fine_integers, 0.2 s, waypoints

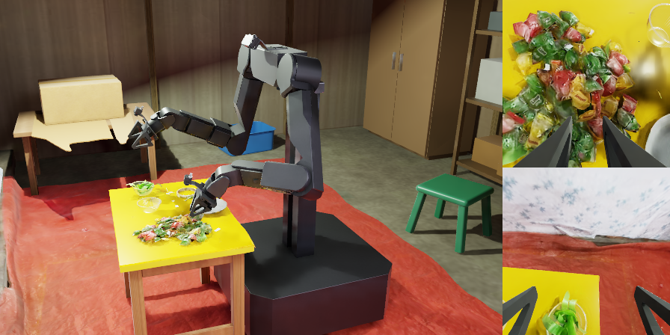R 613 -260 222, 85 -6 -53, 1 -99 13, 99. L 473 129 63, 60 -25 -76, -26 -96 11, 31. Base. Camera 835 1691 807, -33 -88 -34, -94 35 0
61346,-25999,22217,26537,1027,14671,9939,47306,12867,6296,27679,-3083,9792,3121,0,0,0

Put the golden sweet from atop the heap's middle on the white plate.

61375,-26006,22193,26547,1017,14661,9939,47403,12820,5839,27685,-3086,9775,3244,0,0,-7
